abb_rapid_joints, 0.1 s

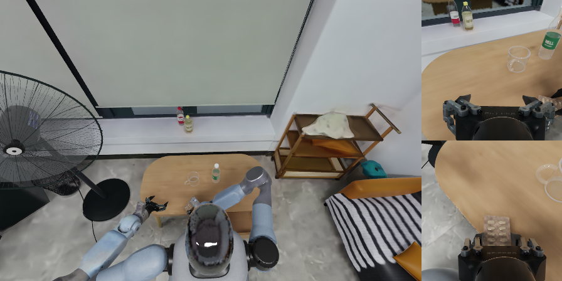R joints -155 -78 86 113 118 -8 50, 345 120 43, 33 37 -87, 74 -67 0, 55. L joints -41 21 103 -130 -65 16 -1, 377 303 160, 70 -32 -64, -42 -91 0, 102. Camera -84 5 1325, 63 -3 -77, -4 -100 1
T_ROB_R: MoveAbsJ [-154.7,-77.6,86.1,112.6,117.5,-7.8,49.9], vmax, fine, tool0;
T_ROB_R: g_MoveTo 54.7;
T_ROB_L: MoveAbsJ [-40.8,21.0,103.0,-129.5,-64.9,16.0,-0.9], vmax, fine, tool0;
T_ROB_L: g_MoveTo 102.5;

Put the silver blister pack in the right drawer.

T_ROB_R: MoveAbsJ [-154.1,-75.6,85.4,114.0,116.5,-7.7,49.4], vmax, fine, tool0;
T_ROB_R: g_MoveTo 44.6;
T_ROB_L: g_MoveTo 103.2;
